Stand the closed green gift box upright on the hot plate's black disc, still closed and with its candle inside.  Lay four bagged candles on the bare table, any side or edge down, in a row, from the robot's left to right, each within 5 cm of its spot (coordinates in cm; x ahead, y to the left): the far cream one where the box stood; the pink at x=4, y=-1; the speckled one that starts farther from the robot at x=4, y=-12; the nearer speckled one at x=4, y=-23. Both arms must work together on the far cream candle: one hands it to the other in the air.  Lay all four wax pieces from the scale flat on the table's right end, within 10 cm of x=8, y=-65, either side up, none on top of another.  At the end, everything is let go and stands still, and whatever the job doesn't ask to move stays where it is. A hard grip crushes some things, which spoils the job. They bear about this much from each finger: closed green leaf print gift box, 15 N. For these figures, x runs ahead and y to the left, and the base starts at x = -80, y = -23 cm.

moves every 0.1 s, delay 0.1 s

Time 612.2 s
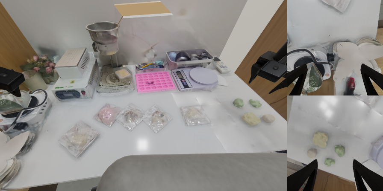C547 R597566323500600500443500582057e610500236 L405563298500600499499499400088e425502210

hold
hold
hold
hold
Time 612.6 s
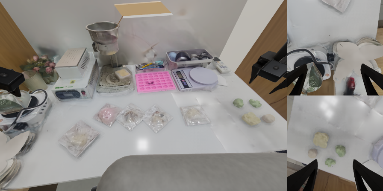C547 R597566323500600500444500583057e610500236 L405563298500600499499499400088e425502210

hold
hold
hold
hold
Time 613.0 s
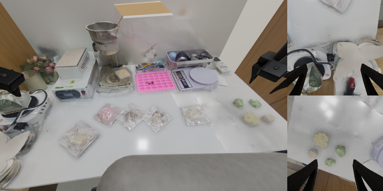C547 R597566323500600500444500583057e610500236 L405563298500600499499499400088e425502210

hold
hold
hold
hold
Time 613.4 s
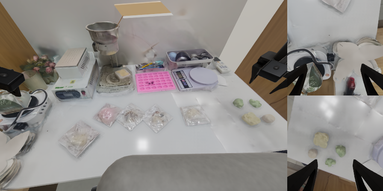C547 R597566323500600500444500583057e610500236 L405563298500600499499499400088e425502210

hold
hold
hold
hold
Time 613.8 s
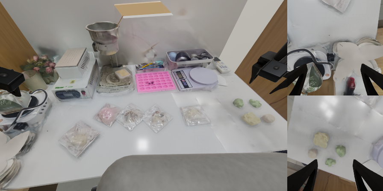C547 R597566323500600500444500583057e610500236 L405563298500600499499499400088e425502210

done
